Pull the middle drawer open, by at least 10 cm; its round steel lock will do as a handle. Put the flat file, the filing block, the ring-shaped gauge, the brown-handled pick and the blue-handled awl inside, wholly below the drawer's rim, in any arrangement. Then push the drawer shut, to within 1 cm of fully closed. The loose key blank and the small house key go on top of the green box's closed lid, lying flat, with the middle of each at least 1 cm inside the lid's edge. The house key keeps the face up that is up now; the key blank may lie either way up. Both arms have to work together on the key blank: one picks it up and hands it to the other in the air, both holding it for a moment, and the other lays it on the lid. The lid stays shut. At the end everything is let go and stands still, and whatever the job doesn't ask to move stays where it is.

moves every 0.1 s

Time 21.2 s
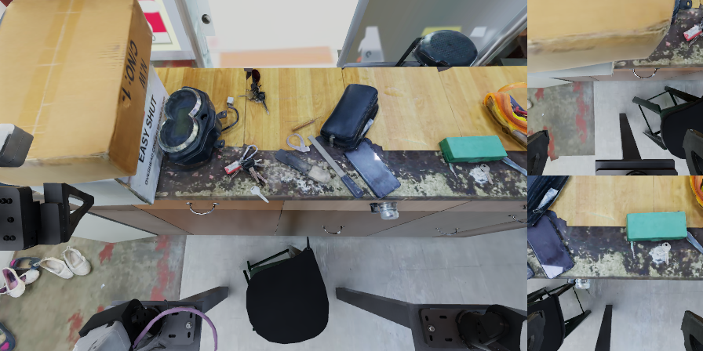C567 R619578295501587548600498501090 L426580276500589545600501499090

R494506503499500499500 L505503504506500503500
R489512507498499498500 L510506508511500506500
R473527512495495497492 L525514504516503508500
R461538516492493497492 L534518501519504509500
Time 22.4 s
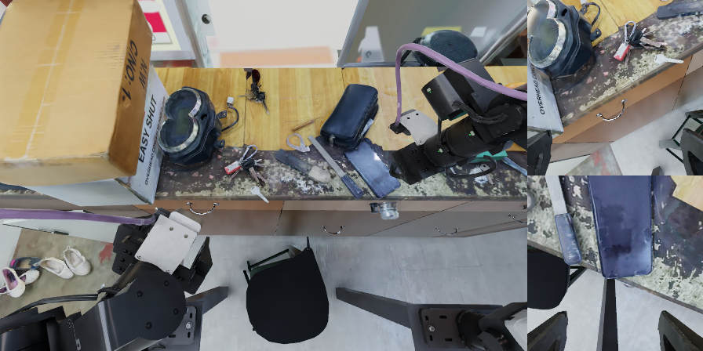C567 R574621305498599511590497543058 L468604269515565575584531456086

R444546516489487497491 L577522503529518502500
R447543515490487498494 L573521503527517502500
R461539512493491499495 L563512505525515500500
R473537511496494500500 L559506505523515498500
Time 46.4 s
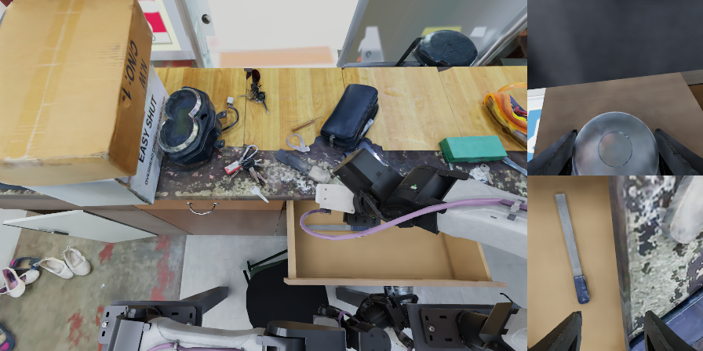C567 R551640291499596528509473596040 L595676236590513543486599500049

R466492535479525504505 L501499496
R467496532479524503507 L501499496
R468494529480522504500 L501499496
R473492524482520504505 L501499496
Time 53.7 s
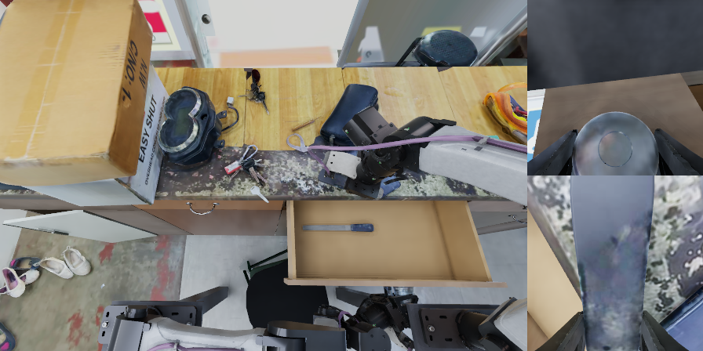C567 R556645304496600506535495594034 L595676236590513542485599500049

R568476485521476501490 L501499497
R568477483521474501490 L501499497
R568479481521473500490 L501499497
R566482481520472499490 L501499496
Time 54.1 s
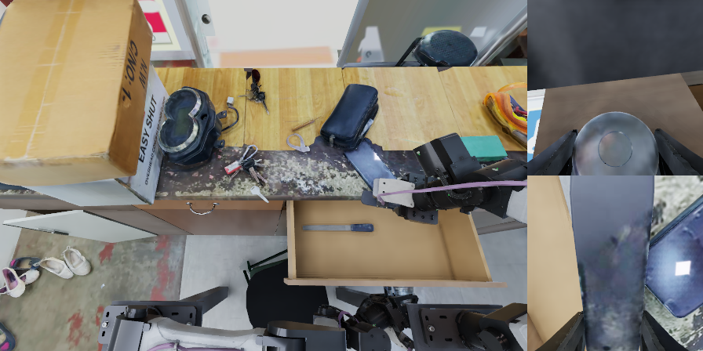C567 R585645290493598516516485598034 L595676236590513542485599500049

R565485481520472499490 L501499496
R557493493521478499490 L501499497
R549502501522483498490 L501499497
R532517512521488497490 L501499496
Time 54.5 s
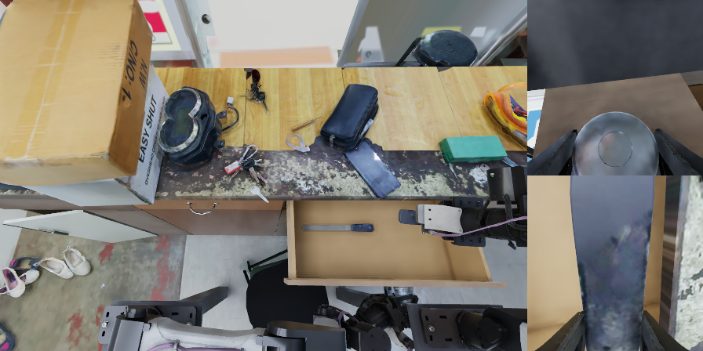C567 R606649282491596526506474596034 L595676236590513542485599500049

R522526520520492497490 L501499496
R511530526518494497490 L501499497
R506532529517495497490 L501499497
R504530533516497497490 L501499497
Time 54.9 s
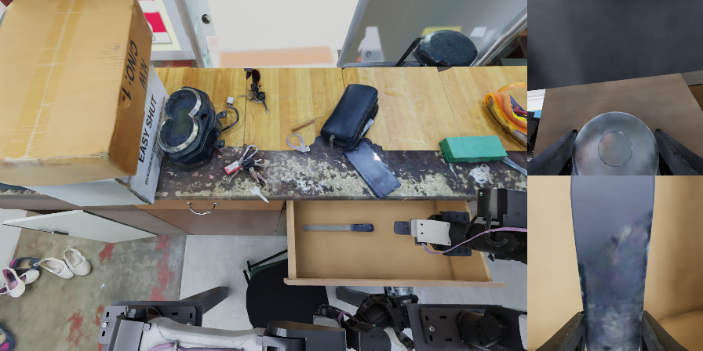C567 R609665279489596528502472596034 L595676236590513542485599500049

R504529535516498497490 L501499497
R504529537514498498490 L501499497
R504530536512499498490 L501499497
R502524532509498499490 L501499496
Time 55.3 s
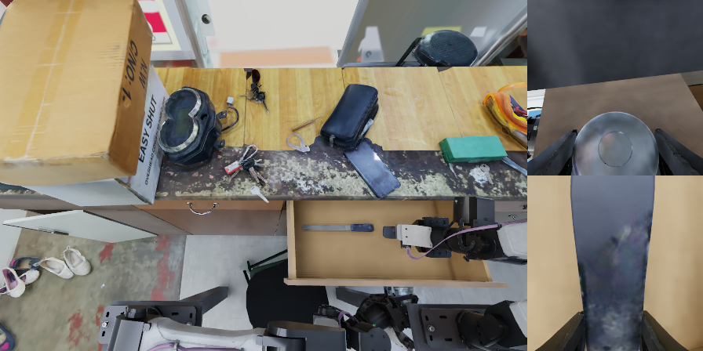C567 R609682278489596525502475597034 L595676236590513542485599500049

R502518530508498499490 L501499497
R502508529509498498490 L501499497
R502504524508498499490 L501499497
R502501519507499499490 L501499497
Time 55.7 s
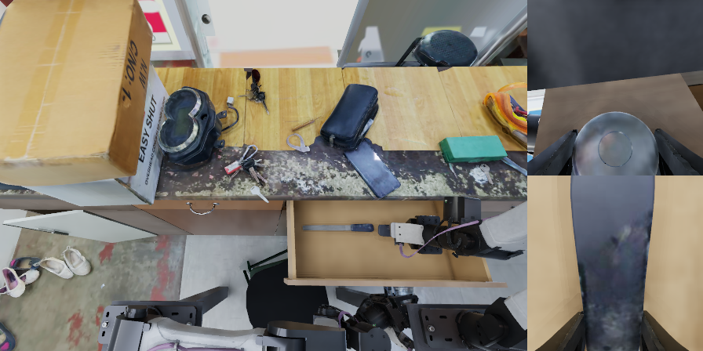C567 R609688281489596526502474597034 L595676236590513542485599500049

R501501517506499499490 L501499497
R501498516506499499520 L501499497
R501496516506499499520 L501499496
R501493517506499499519 L501499497
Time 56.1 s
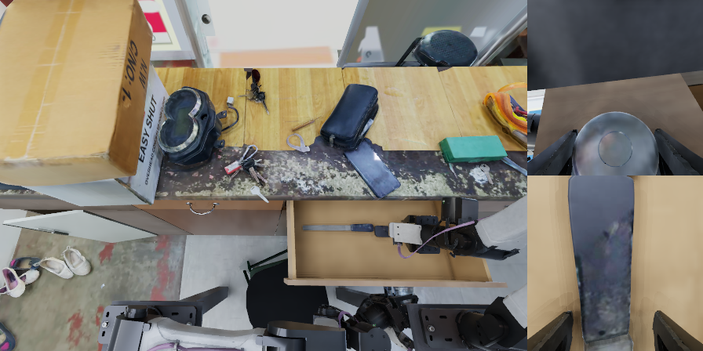C567 R609690282489596527502473596052 L595676236590513542485599500049

R501493515505499499500 L501499496
R501494513504499499500 L501499497
R501494512504499499500 L501499497
R501494512504499499500 L501499497
R501494512504499499500 L501499497
R501494512504499499500 L501499497
R501494511504499499500 L501499497
R501494511504499499500 L501499497
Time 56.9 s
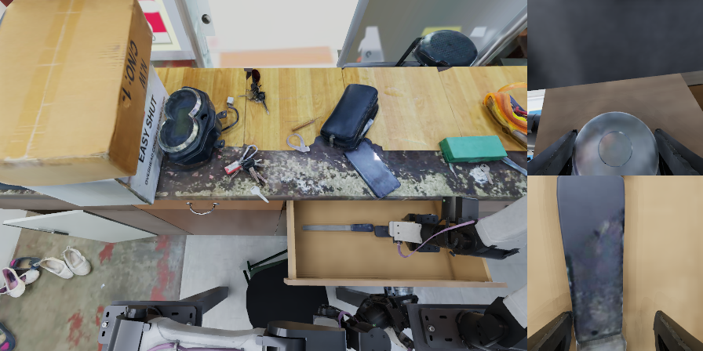C567 R609689283490595528502472596053 L595676236590513542485599500049

R500495510503499499500 L501499497
R500495510503499499500 L501499497
R501495510503499499500 L501499497
R501495509503499499500 L501499497
R501495509503499499500 L501499497
R500495508503499499500 L501499497
R500495508503499499500 L501499497
R501495509503499499500 L501499497
R501495509503499499500 L501499497
R501495508503499499500 L501499497
R501495508503499499500 L501499497
R500495508503499499500 L501499497
R501495508503499499500 L501499497
R501495509503499499500 L501499497
R501495509503499499500 L501499497
R500495508503499499500 L501499497
R501495508503499499500 L501499497
R501495509503499499500 L501499497
R501495509503499499500 L501499497
R501495508503499499500 L501499497
R501495508503499499500 L501499497
R499487493500499501500 L501499497
R497479478497499502500 L501499497
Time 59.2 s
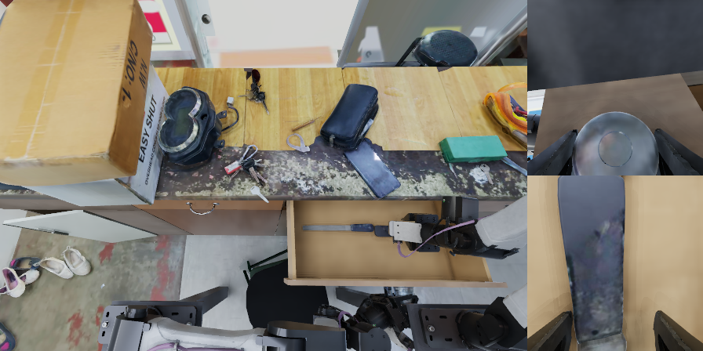C567 R609689283489595528502472596053 L595676236590513542485599500049

R496464468494500503500 L501499497
R496455462492500503500 L501499497
R497451473493500502500 L501499497
R497453477492499502500 L501499497
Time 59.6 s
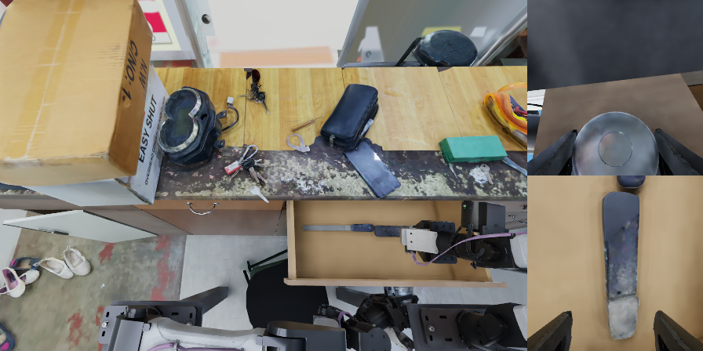C567 R608676275488596526503474596053 L595676236590513542485599500049

R497453480491499502500 L501499497
R497452480490499502500 L501499497
R496445486492503502500 L501499497
R495439492493508502500 L501499497
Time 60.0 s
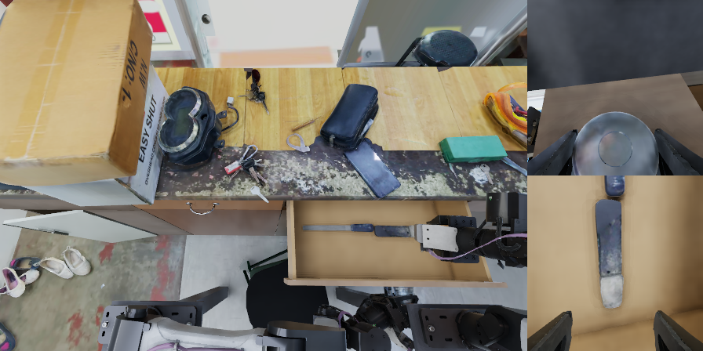C567 R608657275488596526504474597053 L595676236590513542485599500049

R482441512498515504500 L501499497
R470445530501522506500 L501499497
R452463540500525509505 L501499497
R442474548499529511505 L501499497
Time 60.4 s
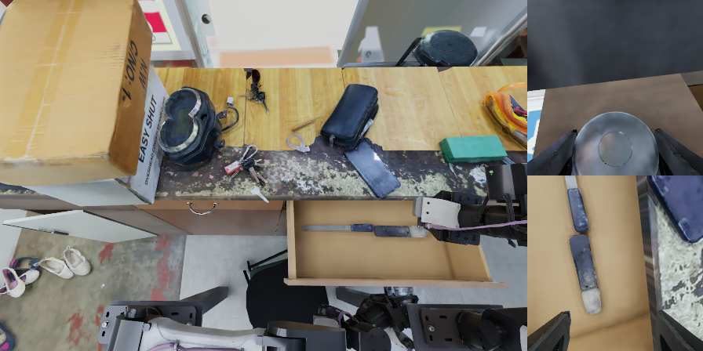C567 R596643285485595528518475595057 L595676236590513542485599500049

R435484550497531511505 L501499497
R432484554498532512500 L501499497
R431481558500532512500 L501499497
R431480559501532512500 L501499497
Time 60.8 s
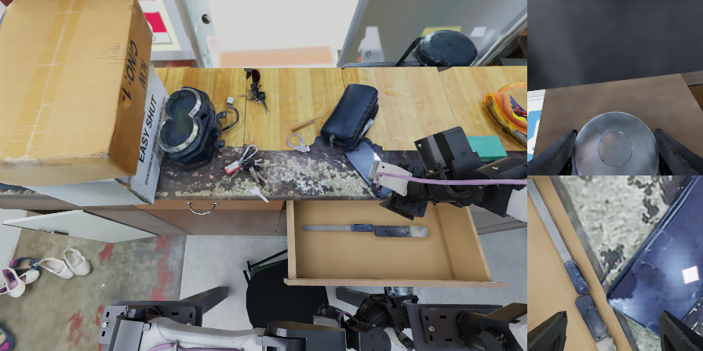C567 R573642300482595524541486590060 L595676236590513542485599500049

R431481558501532512506 L501499497
R430481556500531511506 L501499497
R431482554499531511506 L501499497
R432482552498530511500 L501499497
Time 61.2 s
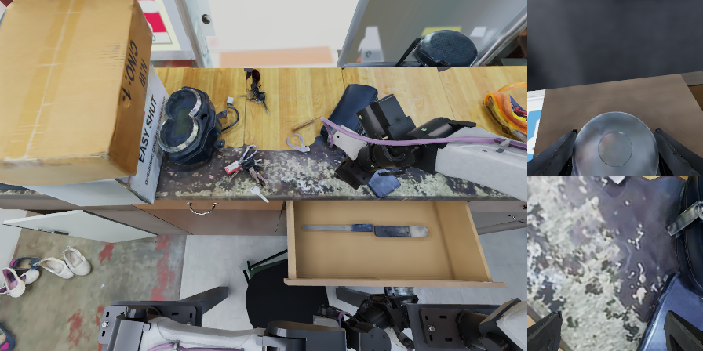C567 R548640318478594527564493576068 L595676236590513542485599500049

R435484551499526510500 L501499497
R438486550500522509500 L501499497
R451495545502514506500 L501499497
R464504539503508503500 L501499497
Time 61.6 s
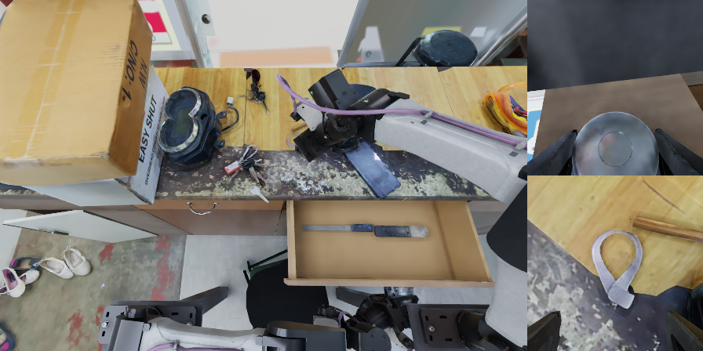C567 R528640333474592530576501565068 L595676236590513542485599500049

R480507529503504500500 L501499497
R486504524503503500500 L501499497
R492495515504502500500 L501499497
R495486511504502500500 L501499497
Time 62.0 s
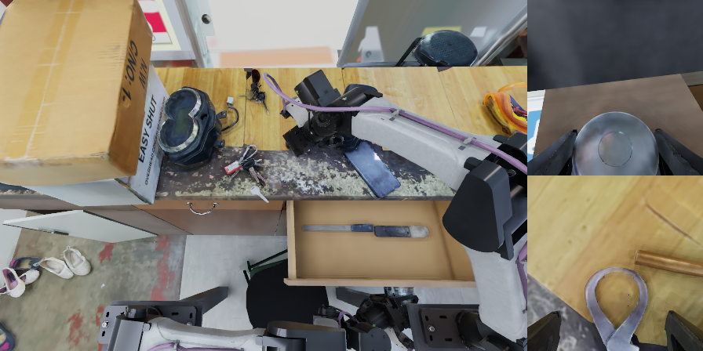C567 R523648339475592529578502562068 L595676236590513542485599500049

R498483508505501500500 L501499497
R497483508505501501500 L501499497
R498486507505501500500 L501499498
R498486507505501500500 L501499497
R498486507505501500500 L501499497
R498486507505501500500 L501499498
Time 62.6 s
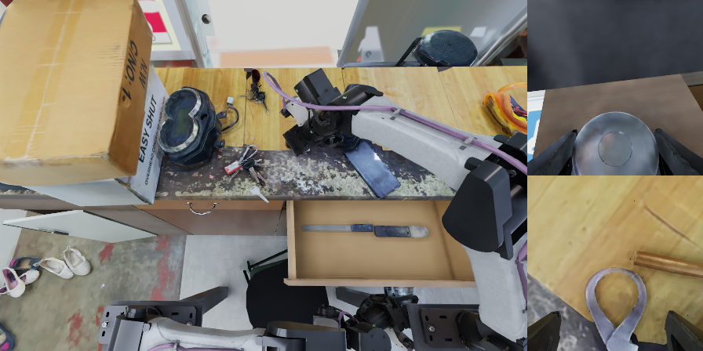C567 R523647339475592529578501562068 L595676236590513542485599500049

R498486507505501500500 L501499498
R497486506504501501500 L501499497
R496486506504501501500 L501499498
R496487505503500502500 L501499497
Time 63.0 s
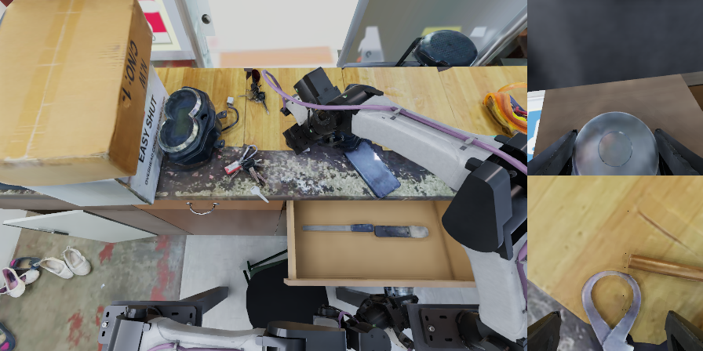C567 R523646340476592531579500562068 L595676236590513542485599500049

R497489503 L501499498
R498491502 L501499498
R498491502 L501499497
R498491502 L501499498
R498491502 L501499498
R498491502 L501499498
R498492502 L501499498
R498492502 L501499498
R498492502 L501499498
R498492502 L501499498
R498492502 L501499498
R498492502 L501499498
R498492502 L501499498
R496497505 L501499498
R494501507502500501500 L501499498
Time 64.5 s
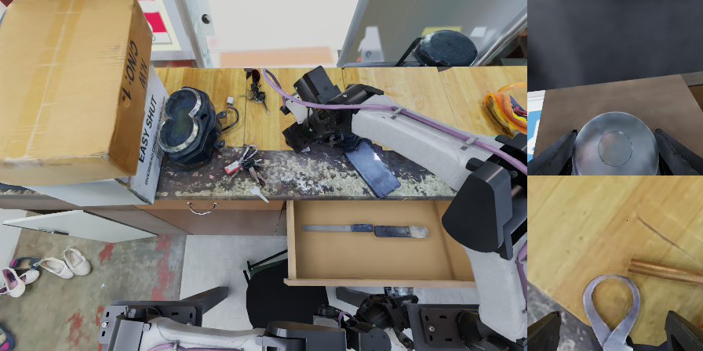C567 R522645341476592532579499561068 L595676236590513542485599500049

R495508506 L501499498
R498521501 L501499498
R500530497 L501499498
R502535495496500498500 L501499498
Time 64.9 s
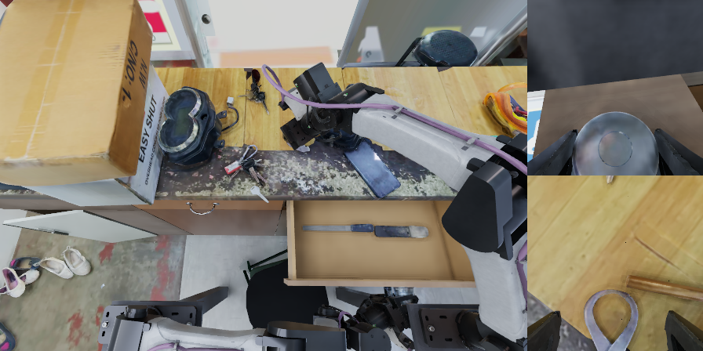C567 R521643344473589536579499561068 L595676236590513542485599500049

R503537493495500497500 L501499498
R504539492494500496500 L501499498
R507544489493500495500 L501499498
R509548486492500494500 L501499498
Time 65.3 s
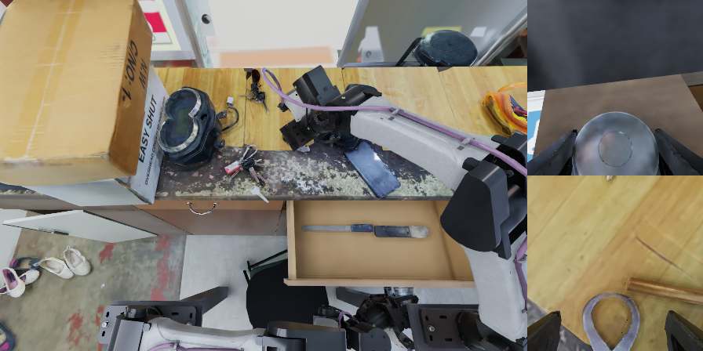C567 R521646343473589536579499561068 L595676236590513542485599500049

R508544487492500494500 L501499498
R506537490494500495500 L501499498
R505532491494500496495 L501499498
R504528492495500496495 L501499498
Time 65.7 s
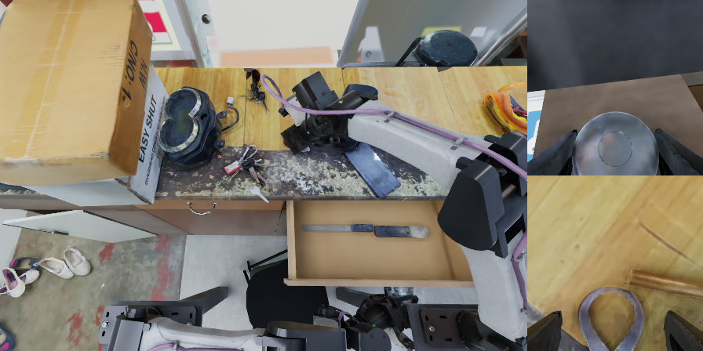C567 R521649342474590534579499562066 L595676236590513542485599500049

R504528492495500496490 L501499498
R505528492495500496490 L501499498
R505528492495500496490 L501499498
R505528492495500496490 L501499498
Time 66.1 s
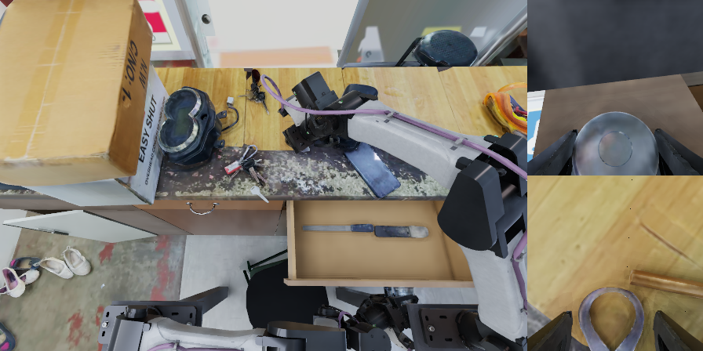C567 R521649342474590534579499562051 L595676236590513542485599500049

R505528492495500496490 L501499498
R505528492495500496490 L501499498
R505526492495500497490 L501499498
R504520493496500497490 L501499498
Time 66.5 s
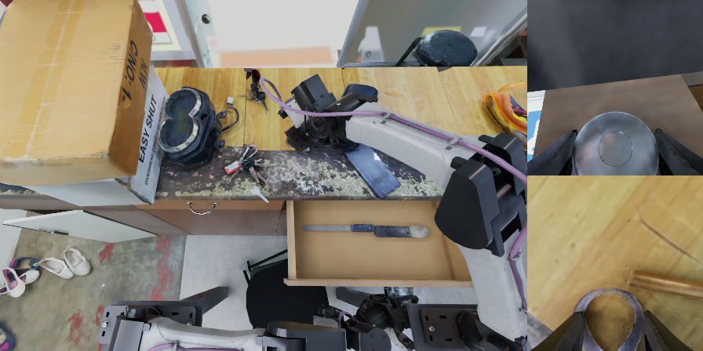C567 R521651343475591534579499561036 L595676236590513542485599500049

R504519492496500497490 L501499498
R505519491495500497490 L501499498
R504520490495500497490 L501499498
R504519490494500498490 L501499498
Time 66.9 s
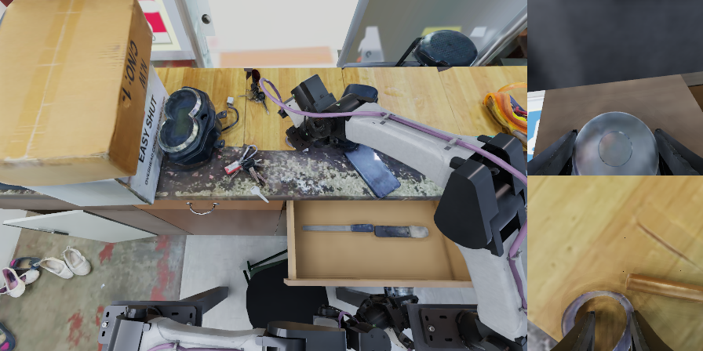C567 R521651343476590535579498561023 L595676236590513542485599500049

R504519489494500498490 L501499498
R504519489494499498490 L501499498
R505519489494499497492 L501499498
R505519488494499497494 L501499498
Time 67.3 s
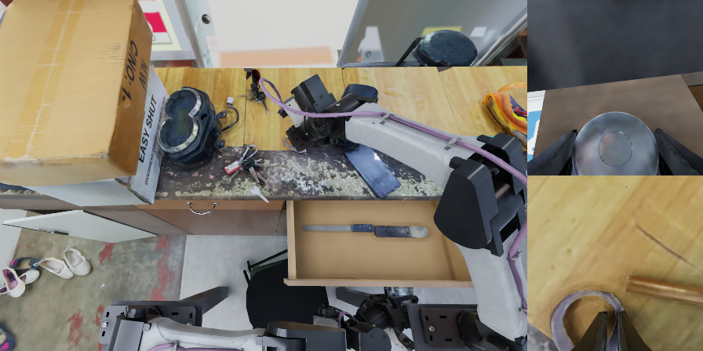C567 R521651344475590536579497561005 L595676236590513542485599500049

R505519488494499497495 L501499498
R505519488493499497500 L501499498
R506519487493499497500 L501499498
R506519487493499497500 L501499498
R506519488493499497500 L501499498
R506519487493499497500 L501499498
R506519487493499497500 L501499498
R506519487493499497500 L501499498
R506519487493499497500 L501499498
R506519487493499497500 L501499498
R505519488493499497500 L501499498
R505519488493499497500 L501499498
R505518489494499497500 L501499498
R505503490495500497509 L501499498
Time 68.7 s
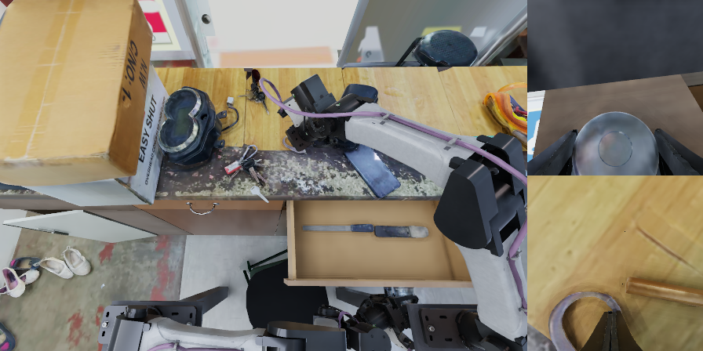C567 R521651344475590536579498561000 L595676236590513542485599500049

R505488490495500497509 L501499498
R503483489493500496540 L501499498
R501478489492500495539 L501499498
R491477498498500499540 L501499498
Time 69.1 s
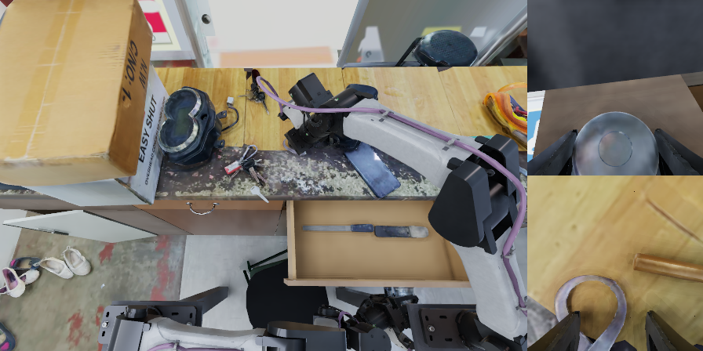C567 R522651340480594527579499562048 L595676236590513542485599500049

R484477504503500503525 L501499498
R486485503504500504517 L501499498
R489492505504500503506 L501499498
R493495508505501503500 L501499498
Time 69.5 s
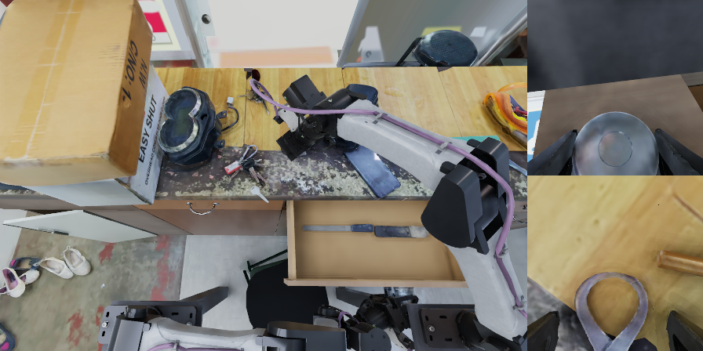C567 R520652337481595525578499563071 L595676236590513542485599500049

R494498509505501504500 L501499498
R496500508505501503500 L501499498
R498505506503501502500 L501499498
R500509503501501501500 L501499498
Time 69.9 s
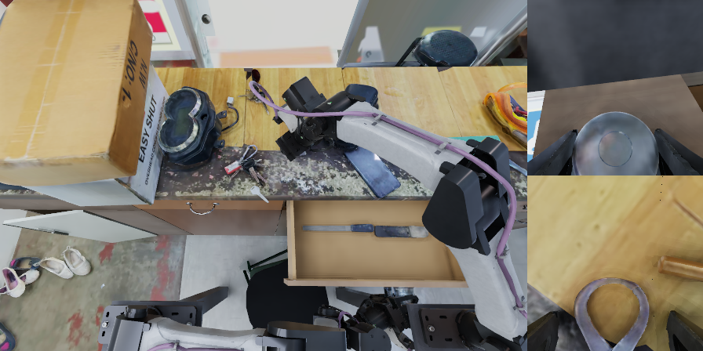C567 R520652338480594527578499563071 L595676236590514542485599500049

R501514501500501500500 L501499498
R501513500 L501499498
R502513500 L501499498
R502513500 L501499498
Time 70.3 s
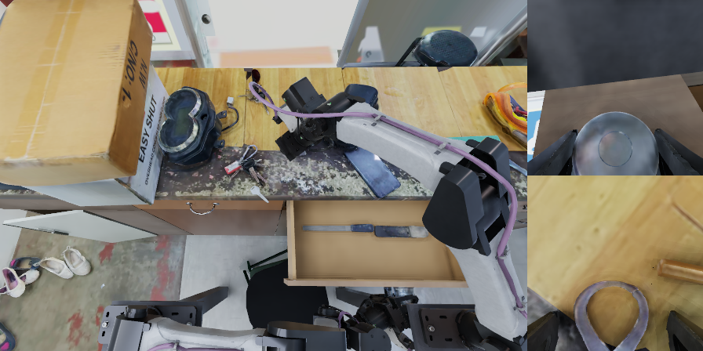C567 R519652338480594528578498563071 L595676236590514542485599500049

R502513500 L501499498
R502513499 L501499498
R502513499 L501499498
R502513500 L501499498
R502513499 L501499498
R502513499 L501499498
R502512499499501498500 L501499498
R502511499500501498495 L501499498
R502511499500501498495 L501499498
R502511499500501498491 L501499498
R503511499499501498493 L501499498
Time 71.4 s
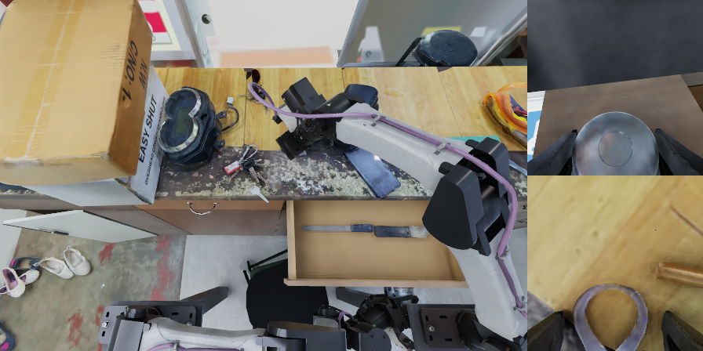C567 R519652339480593529578497563062 L595676236590514542485599500049

R503511498 L501499498
R503511498499501497500 L501499498
R503511498499501497500 L501499498
R503511498499501497500 L501499498
R503511498 L501499498
R503511497 L501499498
R503511497498501498495 L501499498
R503511497498501498495 L501499498
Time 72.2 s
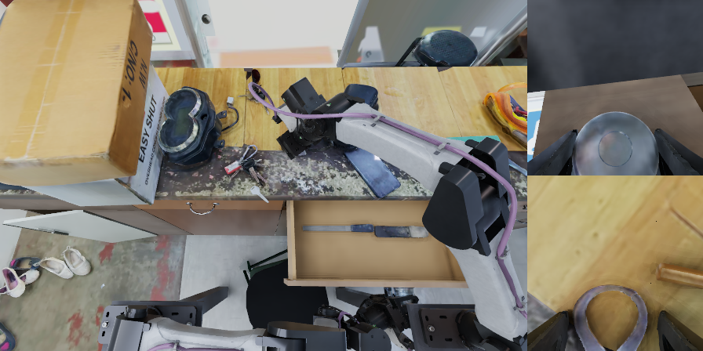C567 R519652339480593530578497563057 L595676236590514542485599500049

R503511497499501498494 L501499498
R504511497498501497494 L501499498
R504511497498501497494 L501499498
R504511496498501497494 L501499498
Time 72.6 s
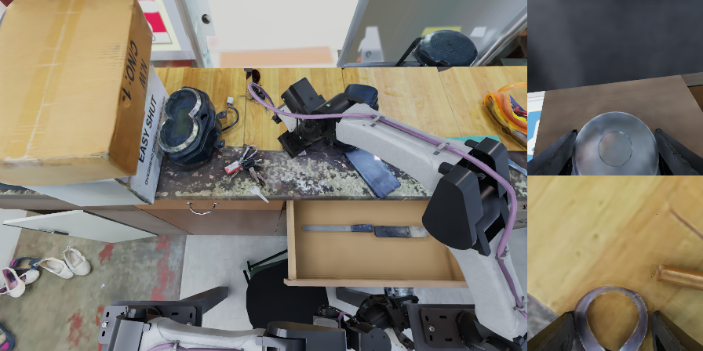C567 R519652339480593530578497563050 L595676236590514542485599500049

R504511497498501498494 L501499498
R505511497498501497494 L501499498
R505511497498501497495 L501499499
R505511497498501497495 L501499499
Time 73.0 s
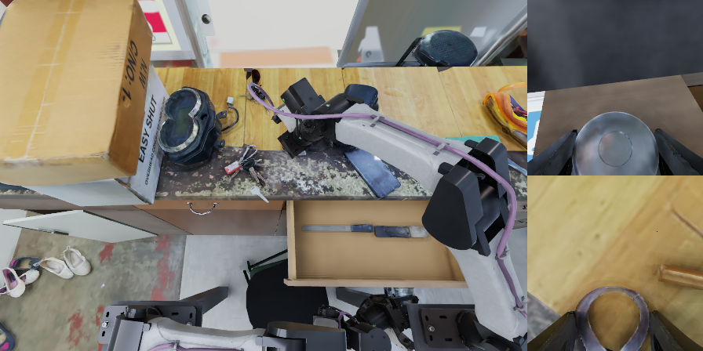C567 R519652339480593530578497563048 L595676236590514542485599500049

R505511497498501497507
R505511497498501497500 L501499498
R505511497498501497500 L501499499
R505511497498501497500 L501499499
R505511497498501497500 L501499499
R505511498498501497500 L501499499
R505511497498501497500 L501499499
R505511497498501497500 L501499499
R504484498499501498500 L501499499
R502458498500501499500 L501499499
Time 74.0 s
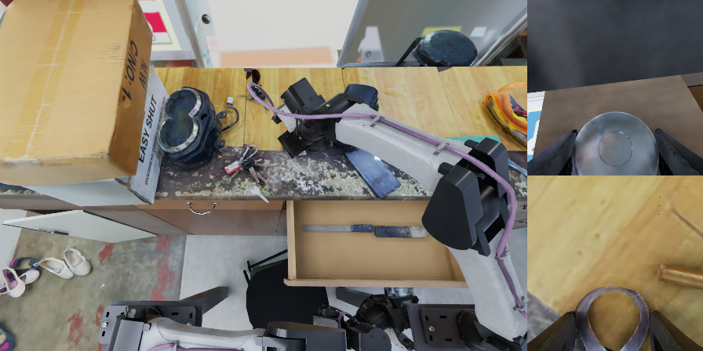C567 R519652339480593530578497563048 L595676236590514542485599500049

R499438501504497503500 L501499499
R493422507510494508500
R502431497512488509500 L501499499
R512436486513484510500 L501499499
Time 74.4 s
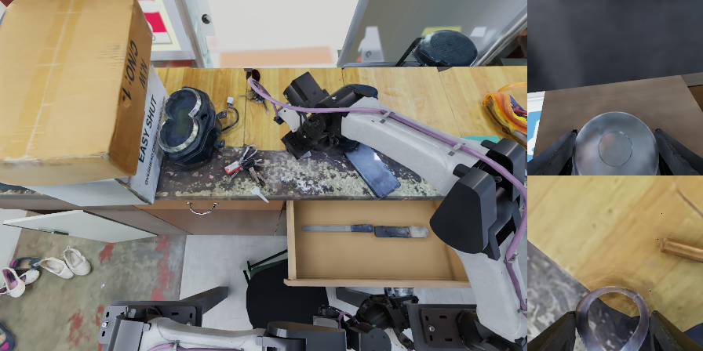C567 R521647335481595524575498566048 L595676236590514542485599500049

R526448471512479509500 L501499499
R530458468512476510500 L501499499
R538467463512473510500 L501499499
R542473458511472510500 L501499499
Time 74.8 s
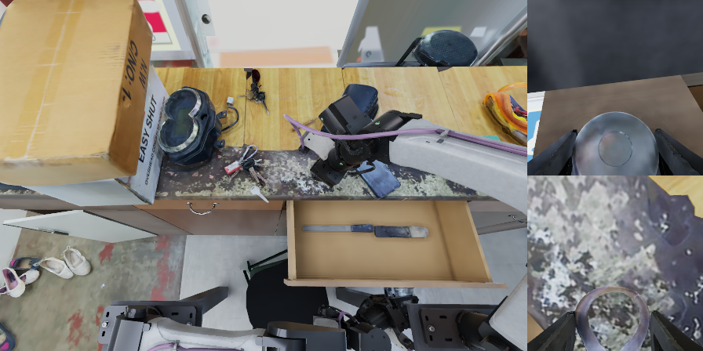C567 R539646312477596513557503582048 L595676236590514542485599500049

R543472455511470510500 L501499499
R541470455512469511500 L501499498
R541470455512468511500 L501499499
R542474452511468510500
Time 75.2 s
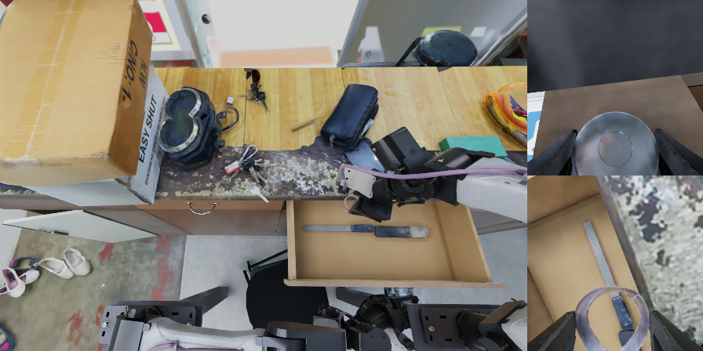C567 R556646292471596504536507593048 L595676236590514542485599500049

R542478452511468509500
R544483450510468508500 L501499499
R537494465512474508500 L501499499
R529504479514480507500 L501499499
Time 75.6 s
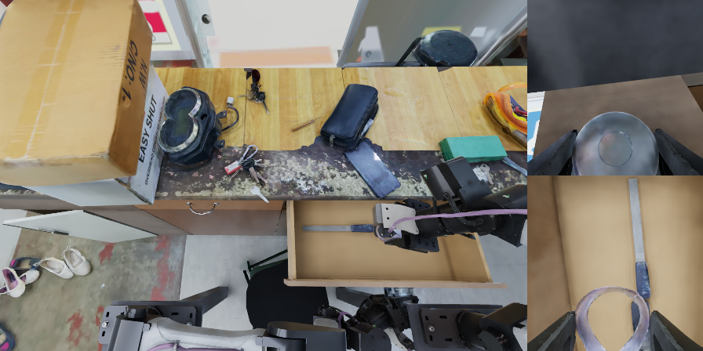C567 R574646272465594498509506599048 L595676236590514542485599500049

R515519497515486507500 L501499499
R505529513518491507500 L501499499
R497536524518495507500 L501499499
R493541530517498506500
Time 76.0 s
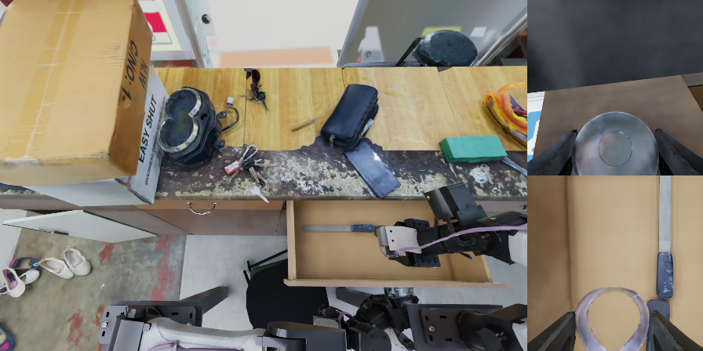C567 R579658266464593497502504600048 L595676236590514542485599500049

R491541532516499506500 L501499499
R489539534517500506500 L501499499
R489535528516500506500 L501499499
R489533521515500506500
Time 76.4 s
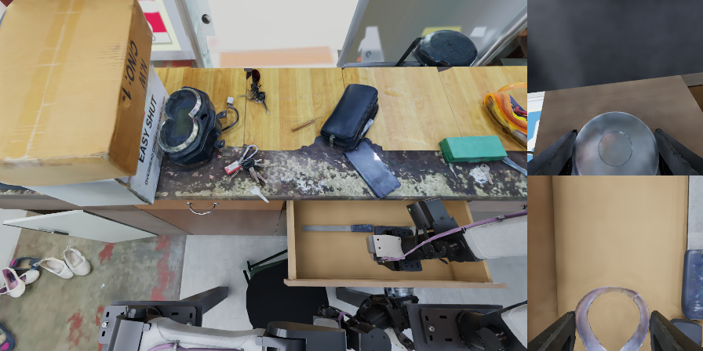C567 R580678263464593495501505600048 L595676236590514542485599500049

R492526511510500505500 L501499499
R494521503506500503500
R493512511507500504500 L501499499
R491507519508501504500 L501499499
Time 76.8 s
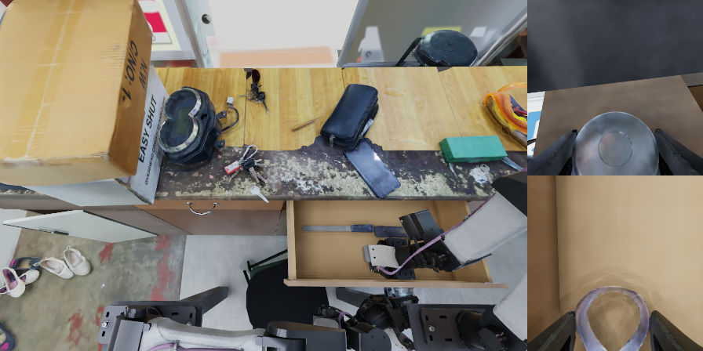C567 R581687258465593493500507600048 L595676236590514542485599500049

R492504522509501504500 L501499499
R492503522508501504500 L501499499
R492501522508501503518
R492498521507501503518 L501499499
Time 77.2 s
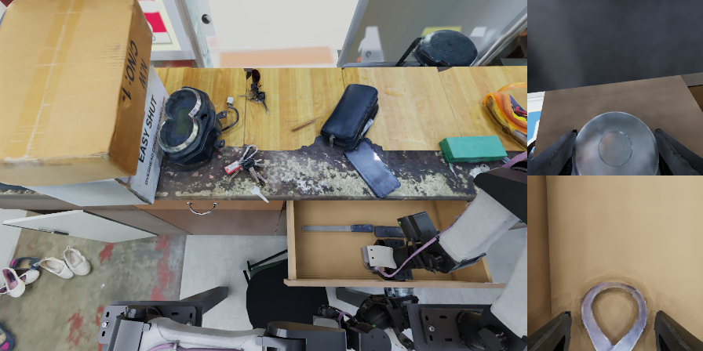C567 R581690258464593494500506600054 L595676236590514542485599500049

R492496521507501503511
R493496518506501503500
R494496517505501503500
R494496517505500503500
